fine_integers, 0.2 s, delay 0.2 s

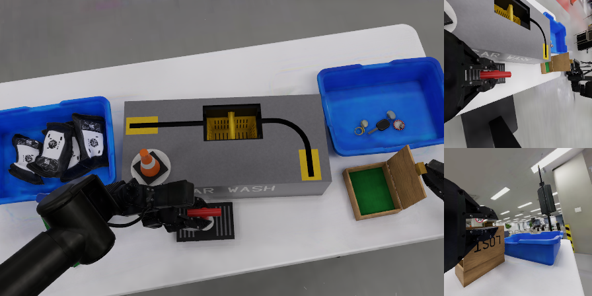R 392 -434 143, 84 53 9, -1 17 -99, 21. L 379 72 100, -7 -64 -77, -99 14 -3, 21. Camera 139 71 1118, 36 -6 -93, -16 -99 0
39238,-43370,14345,-12767,8343,-6976,2084,37887,7175,9953,16666,-19475,6346,2103

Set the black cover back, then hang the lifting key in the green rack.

39355,-43447,14445,-12761,8324,-6992,2250,37887,7173,9954,16678,-19454,6333,0
